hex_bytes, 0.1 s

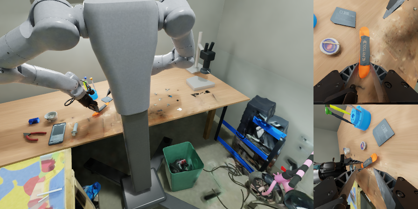R -302 620 905, -71 64 -28, 60 77 24, 40. L -385 680 830, 32 92 21, 85 -18 -49, 28. Camera 707, -1 60 80, 100 1 0

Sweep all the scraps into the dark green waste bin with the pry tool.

80080080080080080089981F8298027C1848737BCC
